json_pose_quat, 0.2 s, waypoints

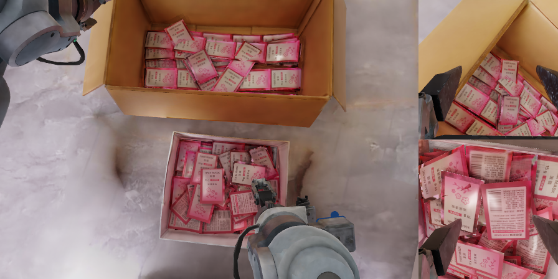R 243 -78 119, 15 7 -99, -98 -10 -16, 75. L 613 214 280, 54 4 -84, 53 -79 31, 75. Camera 302 1 713, 14 4 -99, 1 -100 -4
{"right": {"position": [0.243, -0.078, 0.119], "rotation": [0.079, -0.741, 0.666, -0.033], "gripper": 0.075}, "left": {"position": [0.613, 0.214, 0.280], "rotation": [0.074, 0.906, 0.316, 0.273], "gripper": 0.075}}

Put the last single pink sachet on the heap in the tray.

{"right": {"position": [0.277, -0.124, 0.152], "rotation": [0.084, -0.732, 0.672, -0.081], "gripper": 0.076}, "left": {"rotation": [0.075, 0.906, 0.317, 0.272], "gripper": 0.076}}
